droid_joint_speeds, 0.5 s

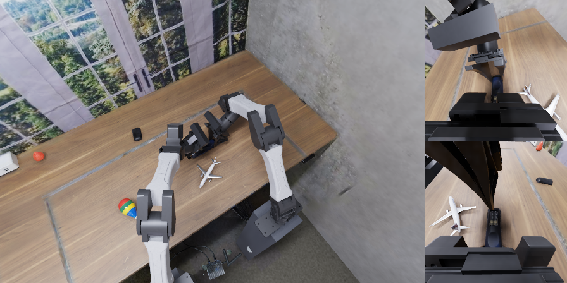R joints -10 134 101 -67 -49 -102, 422 -222 17, 2 76 -65, 100 -4 -2, 38. L joints -36 128 99 -18 32 50, 421 -130 65, 15 -76 -63, -97 3 -26, 0. Camera -48 97 991, 42 -28 -86, -56 -83 0

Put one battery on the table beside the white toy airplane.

[0.00, 0.01, 0.02, -0.04, 0.00, -0.02, 0.64, 0.03, 0.23, 0.38, -0.33, 0.14, -0.09, 0.75]
